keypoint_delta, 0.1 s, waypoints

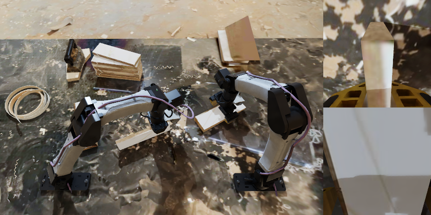R 280 827 476, 0 100 -1, 46 -1 -89, 94. L -28 796 378, -2 100 -1, 40 0 -92, 16. Camera 859, -1 85 52, 100 1 0

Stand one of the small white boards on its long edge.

R500502500513500475488500524 L499500499511501480492500523
